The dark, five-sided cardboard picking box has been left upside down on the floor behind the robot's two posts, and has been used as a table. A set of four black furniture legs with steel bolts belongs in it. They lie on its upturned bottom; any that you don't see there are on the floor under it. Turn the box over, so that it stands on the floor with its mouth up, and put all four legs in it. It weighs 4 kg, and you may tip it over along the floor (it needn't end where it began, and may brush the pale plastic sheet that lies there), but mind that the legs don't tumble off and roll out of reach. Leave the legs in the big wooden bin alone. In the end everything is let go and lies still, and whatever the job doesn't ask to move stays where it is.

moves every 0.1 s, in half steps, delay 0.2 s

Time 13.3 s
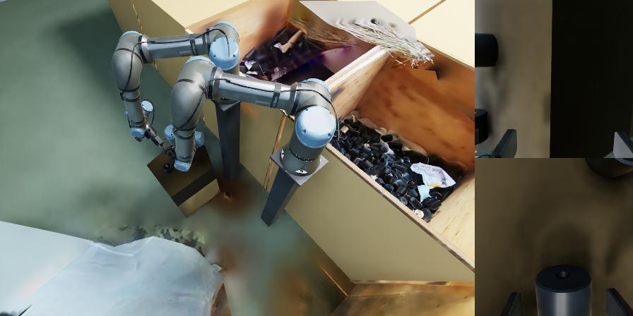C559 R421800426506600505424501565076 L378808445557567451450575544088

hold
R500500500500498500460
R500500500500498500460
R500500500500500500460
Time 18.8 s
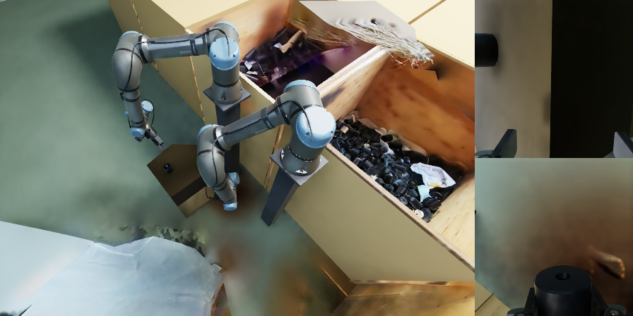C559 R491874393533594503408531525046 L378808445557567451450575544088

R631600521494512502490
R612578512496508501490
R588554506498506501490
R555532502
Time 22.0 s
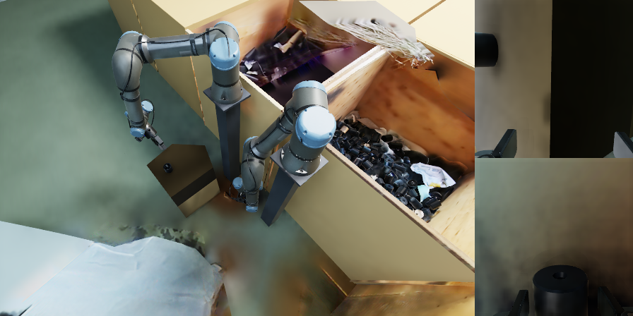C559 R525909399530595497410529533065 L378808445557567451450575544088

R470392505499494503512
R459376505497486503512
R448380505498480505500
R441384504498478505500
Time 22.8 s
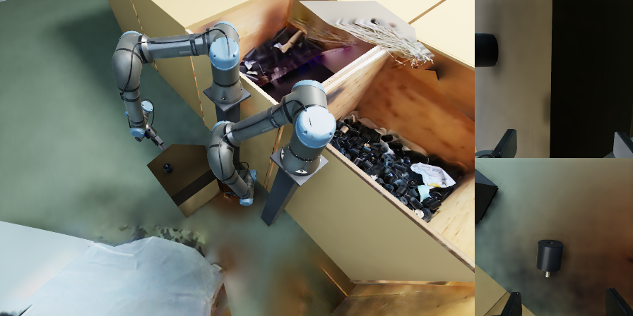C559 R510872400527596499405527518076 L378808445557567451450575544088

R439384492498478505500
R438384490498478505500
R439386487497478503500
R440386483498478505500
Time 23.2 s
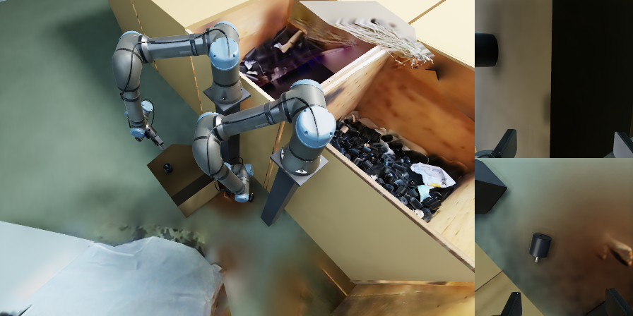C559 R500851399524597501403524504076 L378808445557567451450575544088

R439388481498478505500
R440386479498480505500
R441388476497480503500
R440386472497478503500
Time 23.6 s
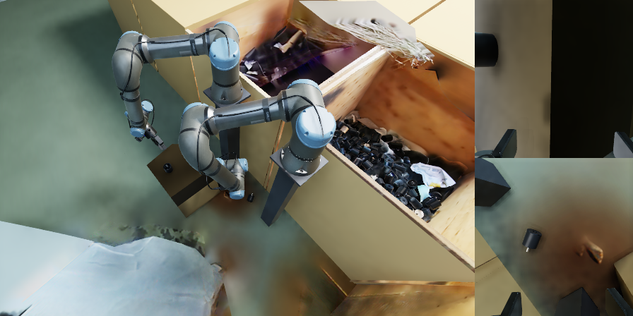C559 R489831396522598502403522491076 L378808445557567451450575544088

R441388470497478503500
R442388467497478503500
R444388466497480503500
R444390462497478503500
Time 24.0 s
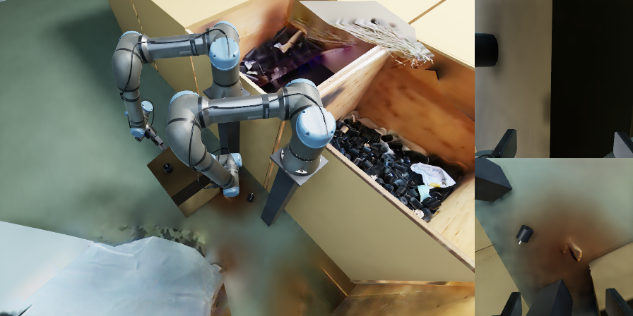C559 R478810391519598503405519477076 L378808445557567451450575544088

R445390459497480503500
R466430473497486503500
R487468488
hold
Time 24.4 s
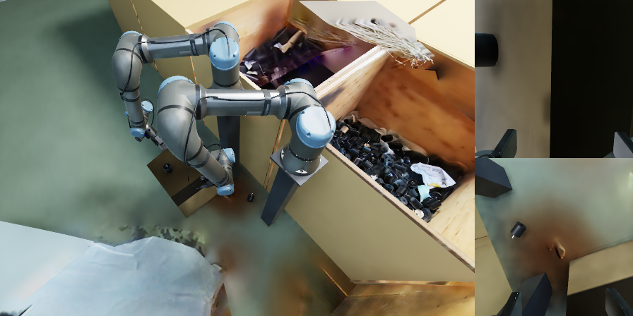C559 R468791384516599504408517465076 L378808445557567451450575544088

R505502502
R503502503
R505502502
hold
hold
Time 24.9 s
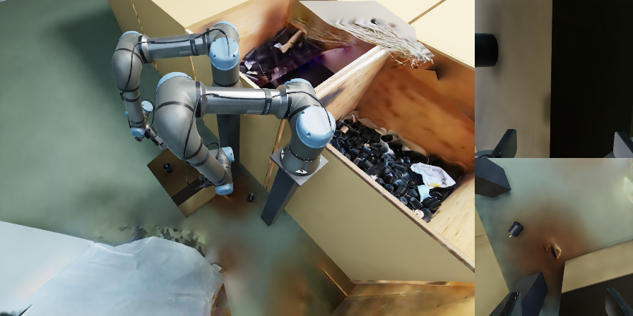C559 R467789383516599503408516463076 L378808445557567451450575544088

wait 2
R487504501
R455512505499498503500
R406522511498496505500
R359526524497494508500
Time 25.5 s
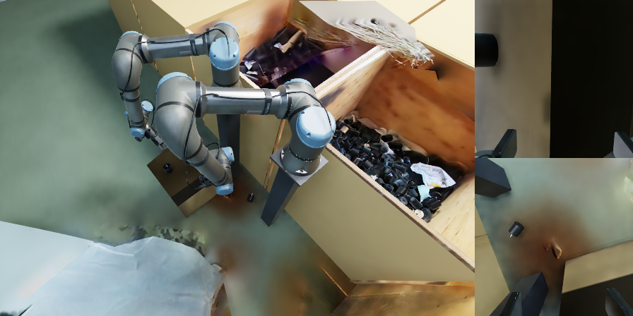C559 R466789383516599503408516463076 L378808445557567451450575544088

R323522536495492510500
R301510551496492512500
R292492563496490512500
R297476574498492512500
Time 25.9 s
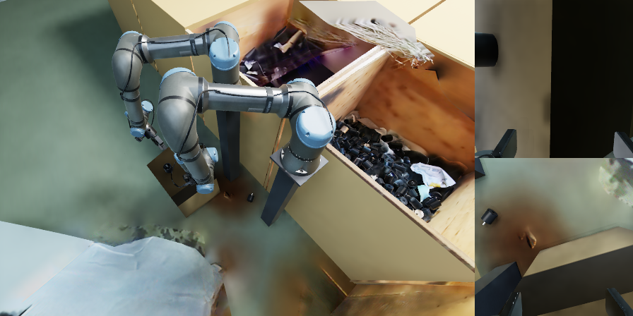C559 R440793388510599502409510459076 L378808445557567451450575544088

R314462580498492512500
R343456575499492509500
R379456565498494507500
R426470542500496504500
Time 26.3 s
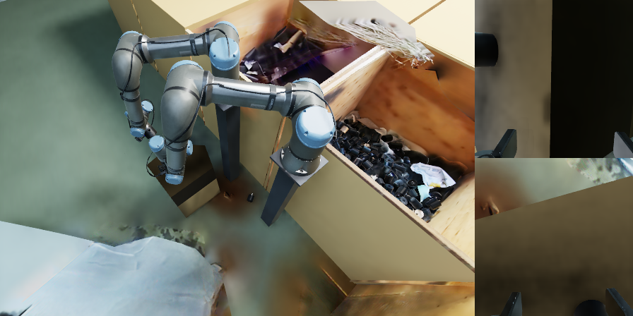C559 R404789401503600500411503455076 L378808445557567451450575544088

R468486521
R493496505
hold
hold
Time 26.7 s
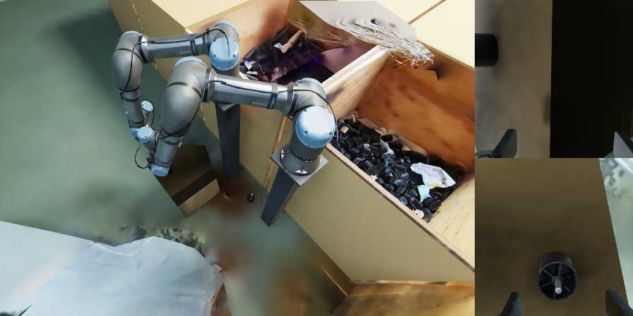C559 R391784408500600500412500452076 L378808445557567451450575544088

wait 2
R501510502
R501520502
R501530504
R501532504
R501532502
R500532500
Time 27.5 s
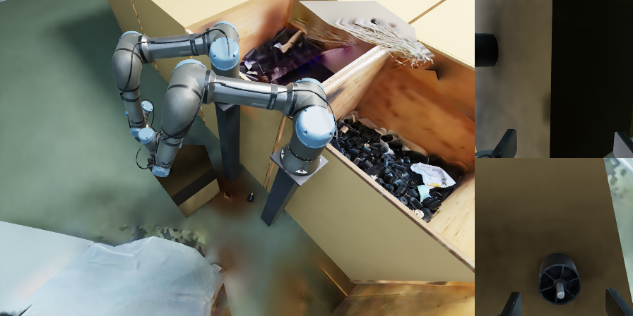C559 R391787408500600500412500452076 L378808445557567451450575544088

R500530500
R500530500
R500530500
R500532500
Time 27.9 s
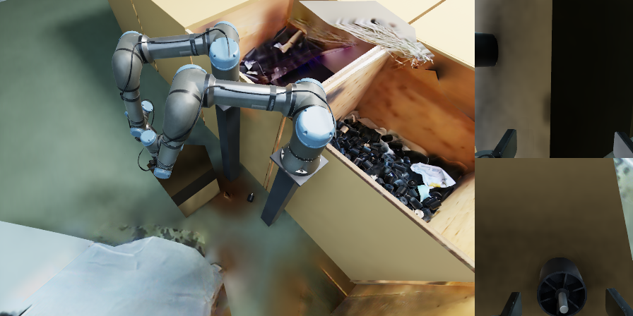C559 R392793408500600500412500452076 L378808445557567451450575544088

R500526500
R500520500
R500510500
R500506500
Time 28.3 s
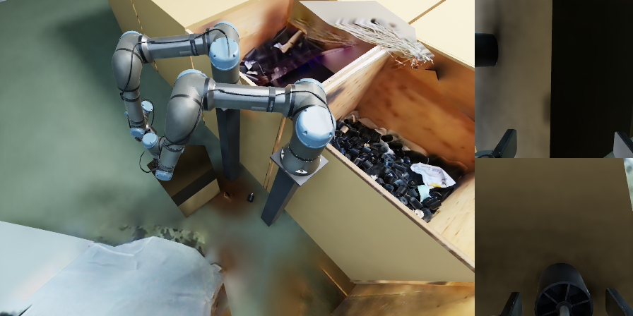C559 R392798408500600500412500452076 L378808445557567451450575544088

hold
hold
R500502500500500500460
R500500500500500500460
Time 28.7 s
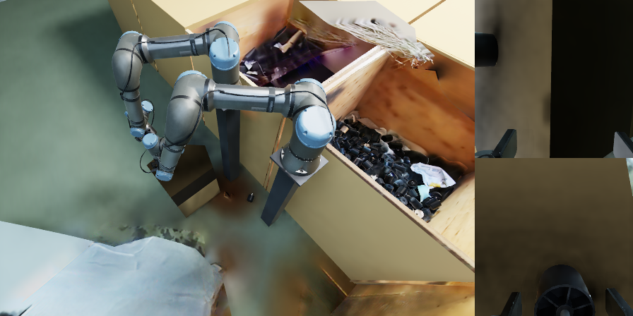C559 R392799408500600500412500452076 L378808445557567451450575544088

R500500500500500500460
R500500500500500500460
R500500500500500500460
R500500500500500500460
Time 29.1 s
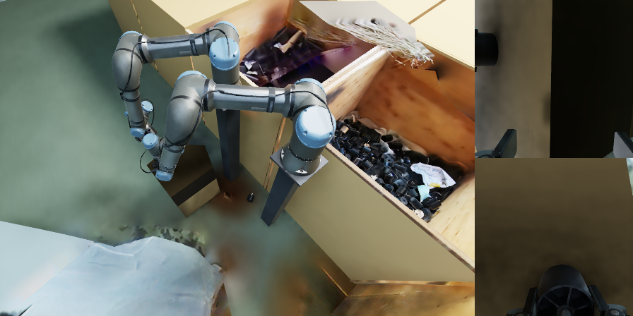C559 R392799409500600500412500452047 L378808445557567451450575544088

R500500500500500500460
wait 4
R500480500
R500460500
R496422491500504500490
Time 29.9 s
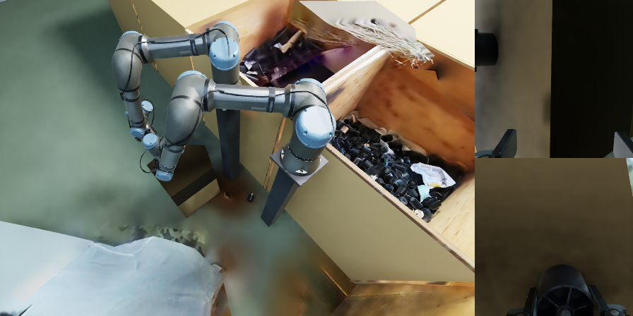C559 R392799409500600500412500452047 L378808445557567451450575544088

R491398482499510498490
R493424483499510498490
R494466491
hold
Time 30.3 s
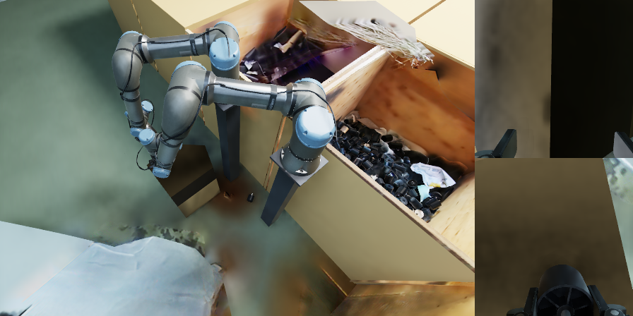C559 R392786407501600500410501456047 L378808445557567451450575544088

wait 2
R491482488
R467438461
R438372424499498498490
R418306384499498496490
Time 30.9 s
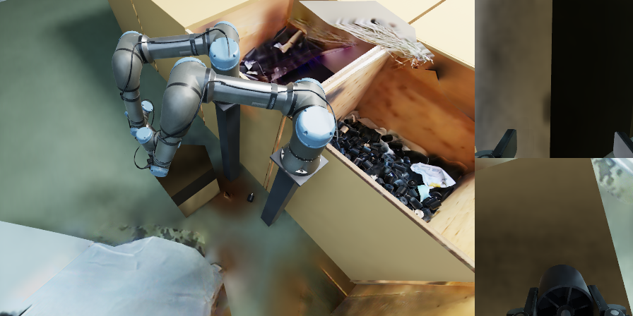C559 R391782405501600500410501457047 L378808445557567451450575544088

R420258353
R453328396
R468314386499500498490
R484284367500500494490
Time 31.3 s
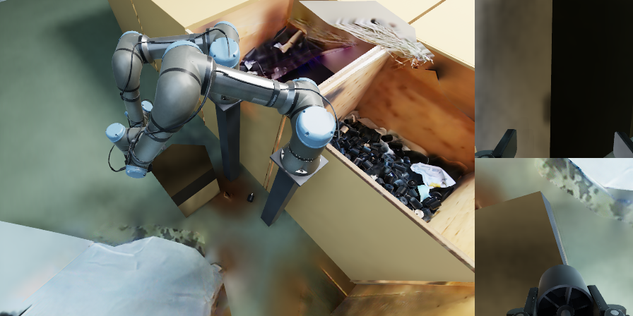C559 R378749385503600499410503456047 L378808445557567451450575544088

R487306380
R508314389
R527310388501500497490
R544260362
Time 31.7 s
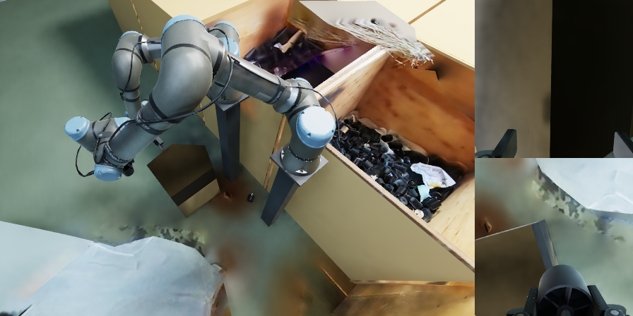C559 R375716364506600499410505456047 L378808445557567451450575544088

R548314397500500496490
R538384438
R518448474
R504484494
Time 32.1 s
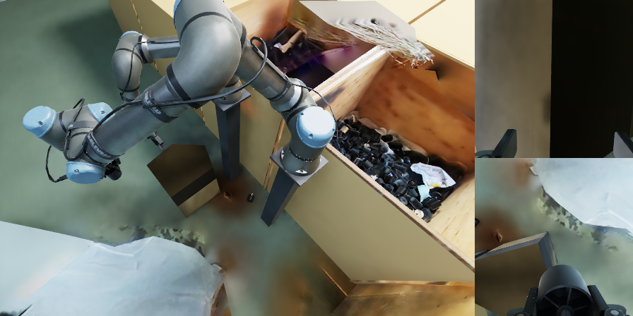C559 R382681344508600500411507456047 L378808445557567451450575544088

hold
hold
R500496500
R500496500
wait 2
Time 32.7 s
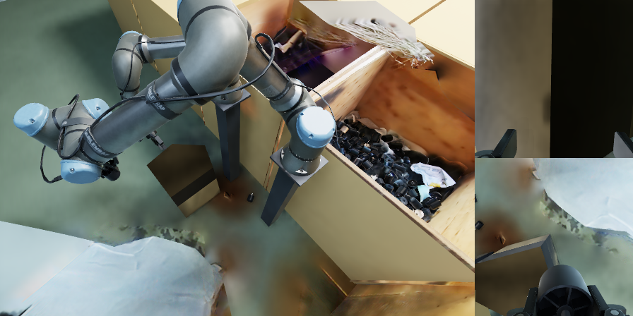C559 R383677342509600500411508456047 L378808445557567451450575544088

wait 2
L510496492
L518494484
L523492478
L516492481
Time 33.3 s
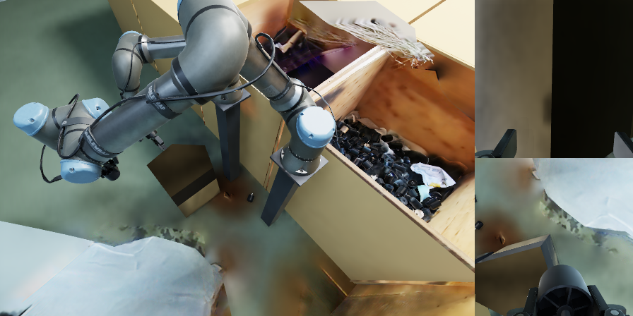C559 R383677342508600500411507456047 L379808445557566451450575544088

L516494481
L516496481
L516498481
L515498483
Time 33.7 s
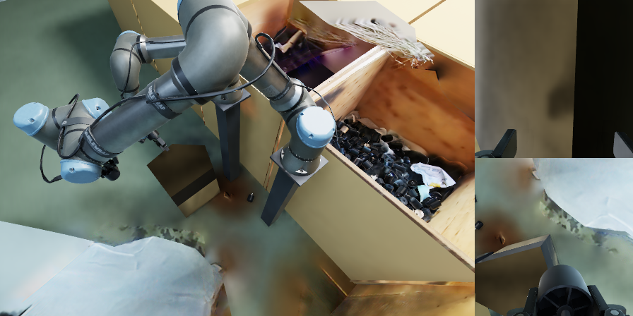C559 R383677342508600500411507456047 L383807442557566451450575544088

L514492486
L515486488
L519480488
L523478487
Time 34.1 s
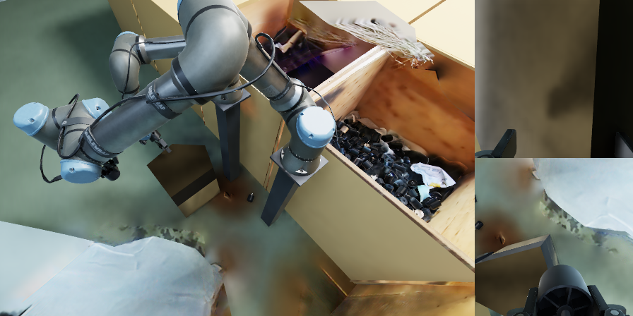C559 R383677342508600500411507456047 L387807439557567451450575544088

L525474482
L523470478
L525466471
L524464467
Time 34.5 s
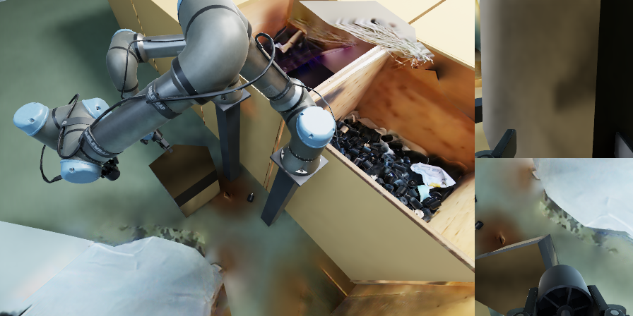C559 R383677342508600500411507456047 L391803437557567451450575544088

L532460462
L533456459
L545450446
L552446436
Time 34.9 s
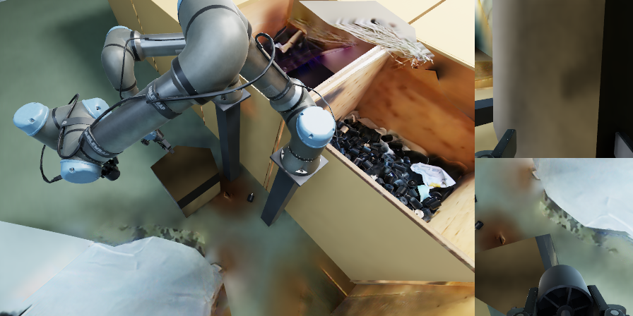C559 R383677342508600500411507456047 L396797431556567451450574544088

L544458444
L530474462
L516486476
L520484475
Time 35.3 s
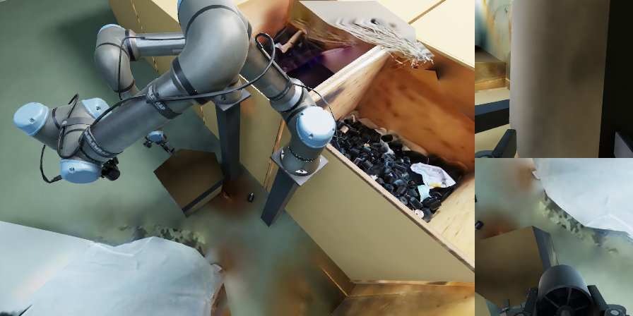C559 R383677342508600500411507456047 L404788421557567451450575544088

L520484475
L520484475
L518484476
L512490482
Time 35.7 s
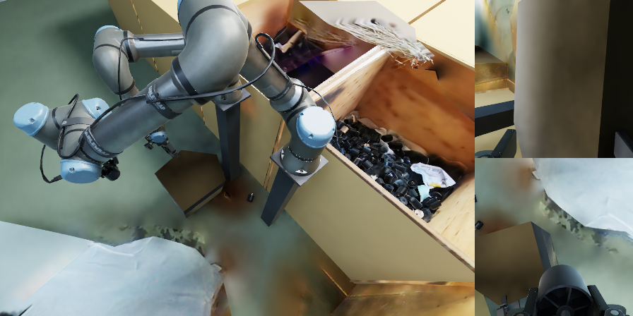C559 R383677342508600500411507456047 L408786417557567451450575544088

L512490482
L514490481
L520486475
L520488475
